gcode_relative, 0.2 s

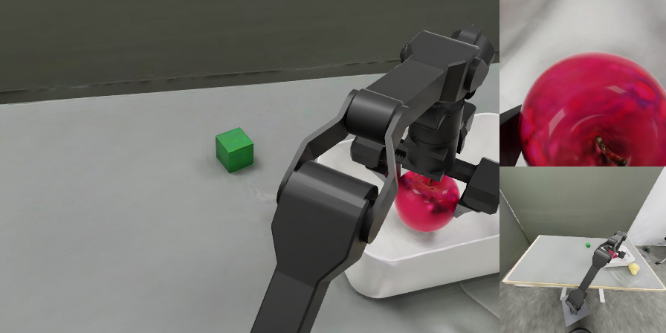R 452 231 49, 19 11 -98, 45 -89 -1, 75. Camera -113 -260 752, 39 63 -67, 85 -52 0

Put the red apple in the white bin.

G91 G1 X0.8 Y0.1 Z0.2 A0.0 B0.0 C0.0 S35.1
